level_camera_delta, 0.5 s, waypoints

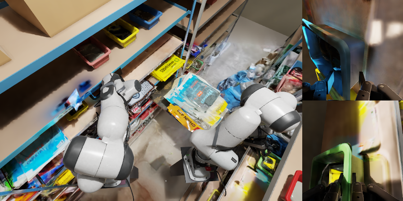R 765 1115 126, 24 62 -75, -52 73 44, 18. L -349 902 529, -77 60 21, 47 76 -45, 51. Camera 1198, -1 89 46, 100 1 0

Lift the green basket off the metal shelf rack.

R498486496498499501482 L500500500500500500499
